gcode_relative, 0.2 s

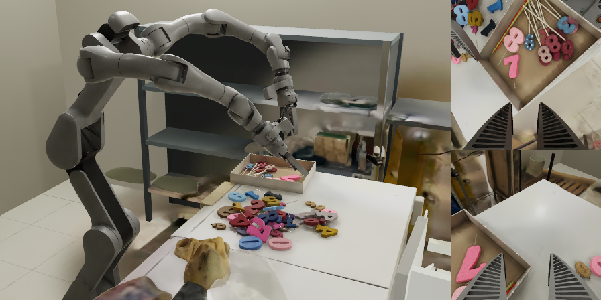R 670 112 96, 57 36 -74, 61 -79 9, 74. L 582 357 163, 29 -30 -91, -64 65 -42, 44. Camera 1018 -1670 832, -32 88 -34, 94 34 0

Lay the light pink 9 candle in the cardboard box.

T1 G91 G1 X16.1 Y-21.8 Z0.2 A0.8 B-0.8 C-5.1 S74.7
T2 G91 G1 X0.0 Y0.0 Z0.0 A0.0 B0.0 C0.0 S44.7
